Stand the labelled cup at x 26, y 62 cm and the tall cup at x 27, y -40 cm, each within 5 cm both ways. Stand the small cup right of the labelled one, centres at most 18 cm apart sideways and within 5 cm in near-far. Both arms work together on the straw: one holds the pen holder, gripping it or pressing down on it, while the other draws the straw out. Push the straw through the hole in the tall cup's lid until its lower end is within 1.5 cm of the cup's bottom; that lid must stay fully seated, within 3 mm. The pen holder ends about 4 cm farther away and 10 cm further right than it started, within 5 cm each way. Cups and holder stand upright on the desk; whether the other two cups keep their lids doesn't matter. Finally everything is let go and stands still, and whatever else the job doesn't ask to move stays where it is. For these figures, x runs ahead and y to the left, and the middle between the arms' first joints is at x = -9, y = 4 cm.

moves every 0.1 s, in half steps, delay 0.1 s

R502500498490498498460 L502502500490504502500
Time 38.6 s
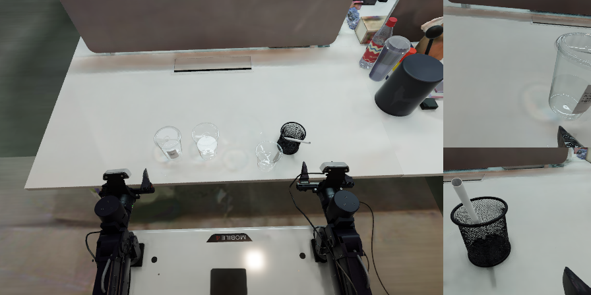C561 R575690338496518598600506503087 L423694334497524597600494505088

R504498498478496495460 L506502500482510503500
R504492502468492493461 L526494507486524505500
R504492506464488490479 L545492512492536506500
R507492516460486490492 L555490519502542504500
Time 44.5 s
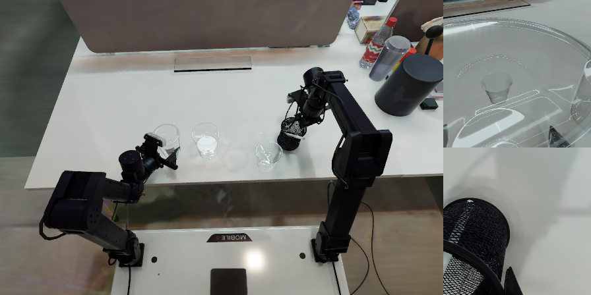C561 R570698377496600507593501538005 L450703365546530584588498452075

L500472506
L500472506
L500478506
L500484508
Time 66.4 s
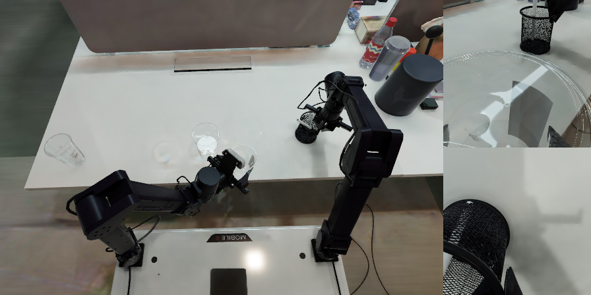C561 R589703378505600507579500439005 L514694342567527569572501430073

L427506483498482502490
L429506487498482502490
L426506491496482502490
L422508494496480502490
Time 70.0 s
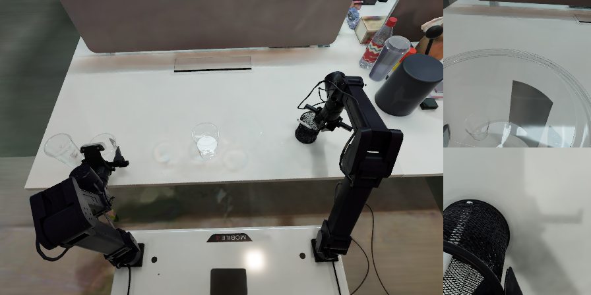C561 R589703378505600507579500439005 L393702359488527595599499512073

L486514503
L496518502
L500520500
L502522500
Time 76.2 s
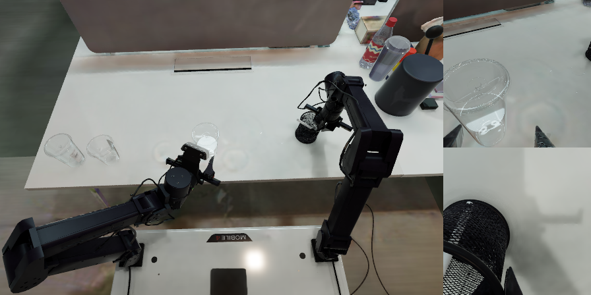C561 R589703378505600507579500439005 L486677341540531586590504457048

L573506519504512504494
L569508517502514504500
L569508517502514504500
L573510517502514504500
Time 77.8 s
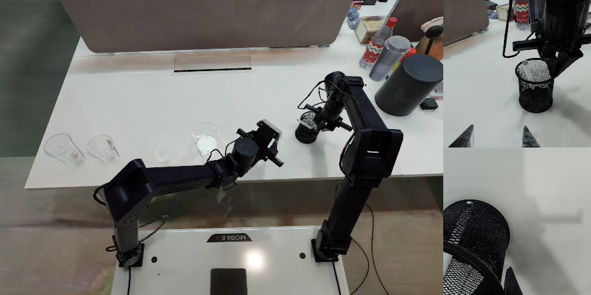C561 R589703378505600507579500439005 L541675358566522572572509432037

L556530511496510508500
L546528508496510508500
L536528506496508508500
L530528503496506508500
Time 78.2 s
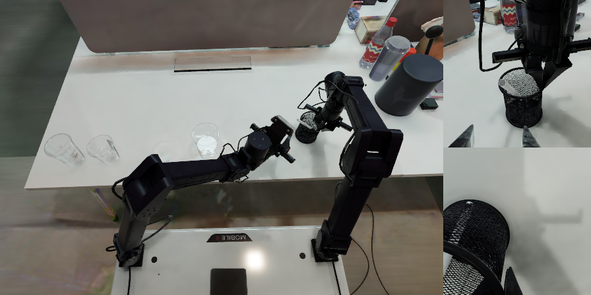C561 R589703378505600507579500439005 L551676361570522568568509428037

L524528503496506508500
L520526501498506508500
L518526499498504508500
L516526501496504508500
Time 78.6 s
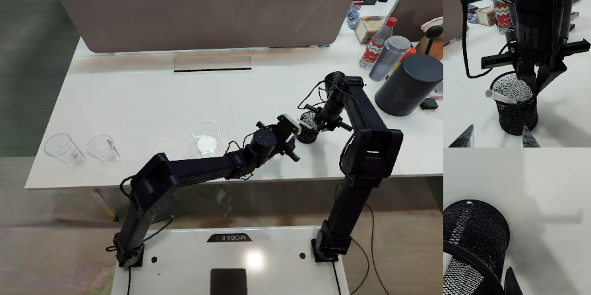C561 R589703378505600507579500439005 L556677363571522566566510426037

L516526501496504508500
L516526499496504506500
L510526498496504506500
L506524496496502506500
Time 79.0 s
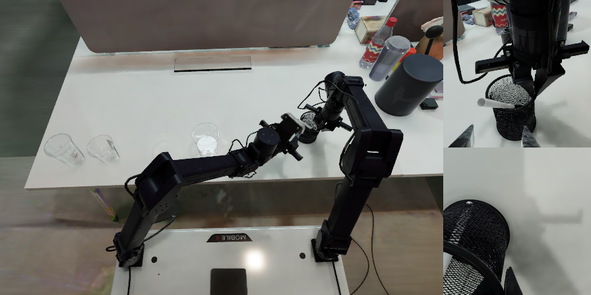C561 R589703378505600507579500439005 L558677364572522565565510425037

L504522496496502506500
L502524496496500508500
L500526496496500508500
L500526496496502506500
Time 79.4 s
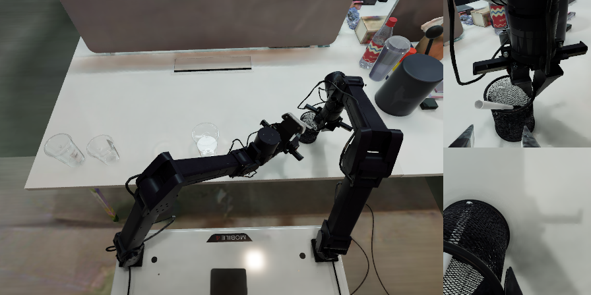C561 R589703378505600507579500439005 L559677364573522565565510424037

L500524496496502506500
L502524496496500506500
L500524496496500506500
L500524496496500506500
L500524496496502506500
L500524496496502506500
L502524496496500506500
L500524496496500506500
L497528512490504498500
L497534528484508489500
L512538547481510487500
L529538555481510487500
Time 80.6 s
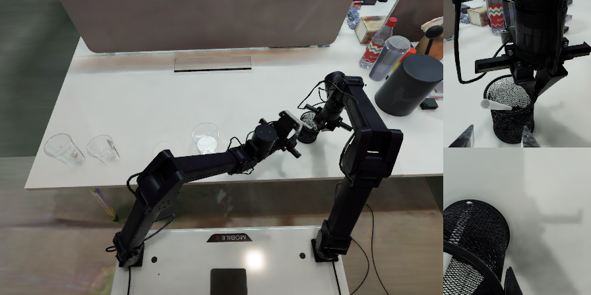C561 R590703378505600507579500439005 L559679368575521562563504422037

L540536542486508493500
L543538528490504502500
L526532511494502504464
L510528498494502506464
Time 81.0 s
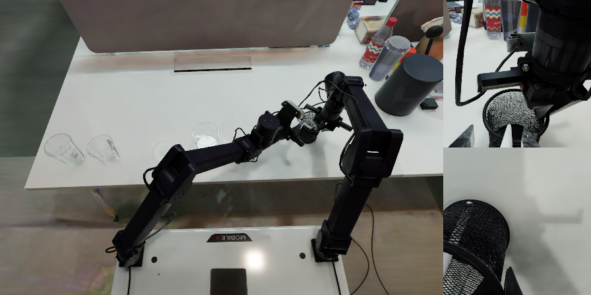C561 R590703378505600507579500439005 L565682377578519559561496421029

L504524496494502504479
L502524496494502504494
L502524496494502504494
L502522496496500506495
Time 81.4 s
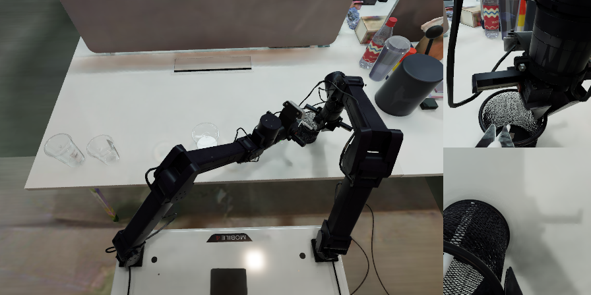C561 R590703378505600507579500439005 L566682376579519559560496420007

L490502490496500506495
L481482483494500506495
L469454475494502504495
L463438470
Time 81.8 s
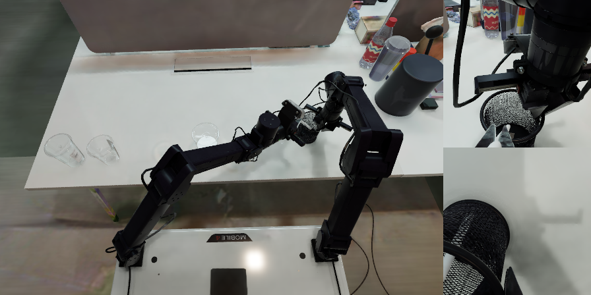C561 R590703378505600507579500439005 L564678375579520558560496420007

L459432470
L457436470496500506494
L459442470494500506494
L461446472494500506494
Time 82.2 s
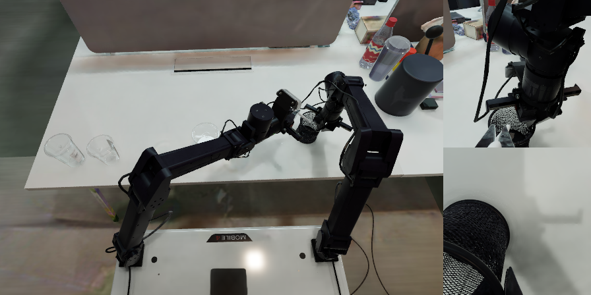C561 R590703378505600507579500439005 L557660370579518558560496420007

L475480481494500508494
L490510492494500508494
L498530498494500508494
L500528498494500506494
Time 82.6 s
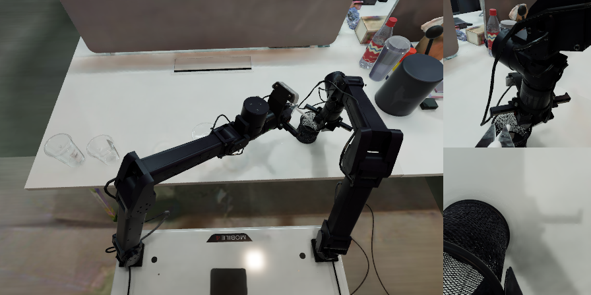C561 R590703378505600507579500439005 L553652367579518558560496420007

L500526500494500506494
L500522498496500506494
L500522498496500506494
L500522500494500506494
L500522498494500506494
L502522498494500506494
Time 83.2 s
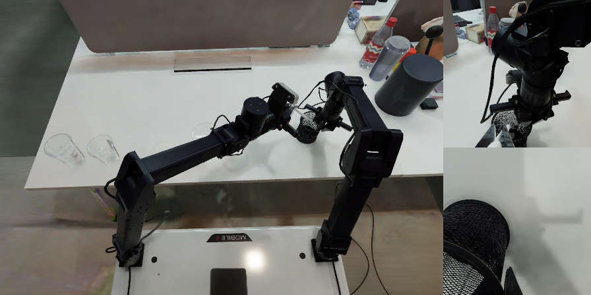C561 R590703378505600507579500439005 L553653367579519558560496420007

L502520500496500504494
L502520500
L502520498
L500522498496500504494
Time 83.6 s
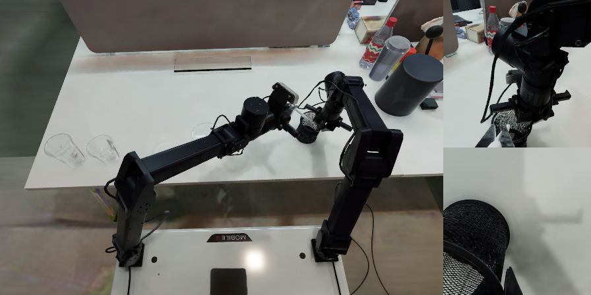C561 R590703378505600507579500439005 L553652367579519558560496420007

L500522498496500506494
L502520498496500506494
L502520500496500504494
L500518500496500504494
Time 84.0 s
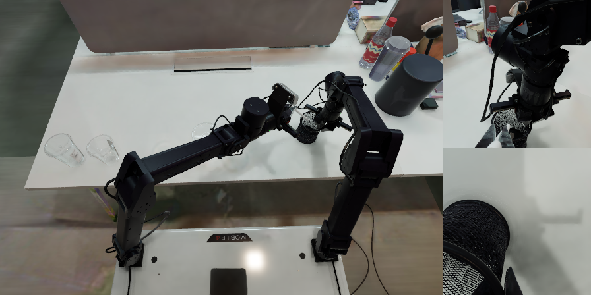C561 R590703378505600507579500439005 L552653367579519558560496420007

L502518498496500504494
L502520500496500504494
L502520500496500504494
R498502498500500500530 L472510493489496512494
R498502498500500500530 L445504487485494521494
R494496500500500502521 L441500487485492521494
R488484507506498506505 L437502487485492521494
R486484507506498506500 L433508483483492523494
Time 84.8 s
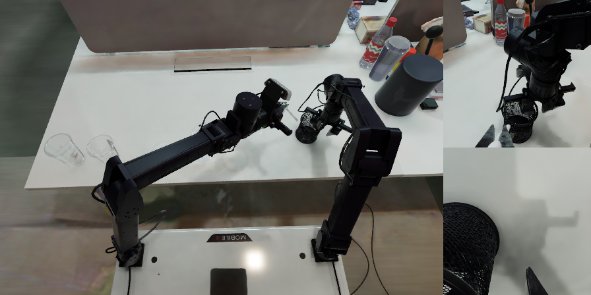C561 R591706376509600504579496439033 L544649365575528560563496422007

R484486507506498508500 L429504485483492521494
R484466505506500508500 L429500485485492521494
R482446503506498508500 L427502483485492521494
R480438501506498508500 L429500483485492519494
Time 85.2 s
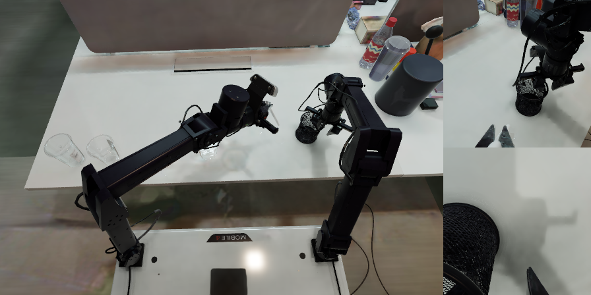C561 R592704377509600504579495439033 L531645362569539561567497426007

R480438495512492511500 L429498483485494519494
R480436491518486511500 L427498483485494519494
R478438493521484513500 L429500481485494519494
R480458497523480513500 L429498481485494519494
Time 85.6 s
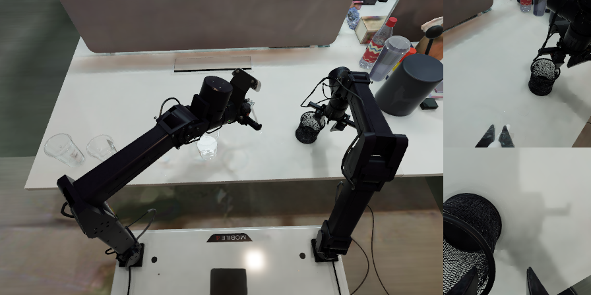C561 R591695375508599509581499441033 L518640360562548562571499429007

R482474499525478513500 L427500481485494521494
R482480503527476513500 L427502481485494521494
R480478505529476513500 L425506478483492523494
R476476505531474513500 L423508478481492525494
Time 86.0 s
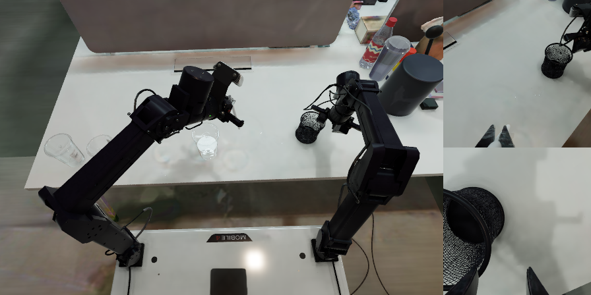C561 R591693373503598520587507451033 L504635357555557561574501433007

R474476505529476513500 L425510478481492525494
R466474502533472516540 L431516479479490527494
R456474498537468516540 L435522481477488529494
R446472495539464516540 L459530488481492523494
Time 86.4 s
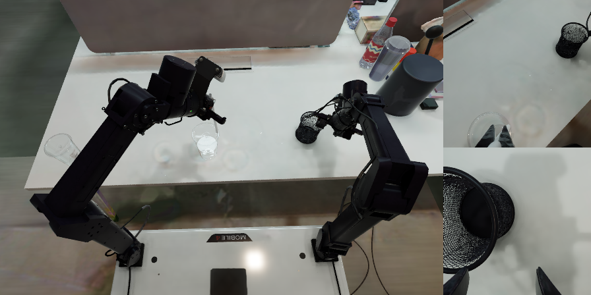C561 R589693370495594534592517464056 L492631354545567560577505437007

R440470497541462516522 L480532491487496513494
R434468495541462516509 L494526494492500508494
R430466493541462516500 L496520496494500506494
R424466492541462514500 L496516496494500506494
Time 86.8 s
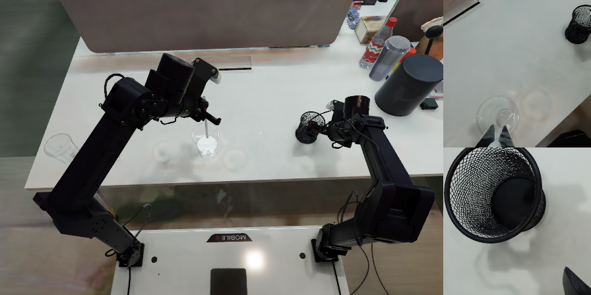C561 R582693366482586549595528486087 L488633354539572558578507438007

R420466490539460514500 L496516496494500506494
R416464488539460516500 L496516496494500506494
R415462484539460516500 L496520496494500506494
R411462484539460516500 L496520496494500506494
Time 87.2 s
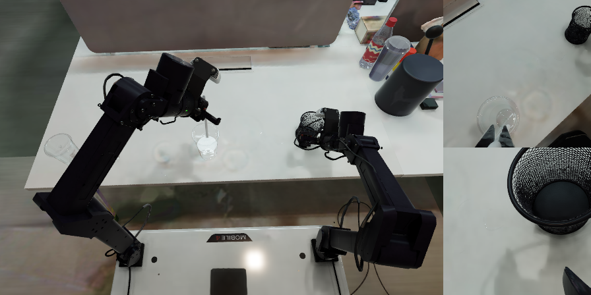C561 R570692362468574559594533510087 L488633354540571558578507438007

R411462484541460516500 L498518498494500506494
R411462482541460514500 L498516498494500506494
R411460482539460514500 L496516498494500506494
R411460482539458514500 L496522496492500506494
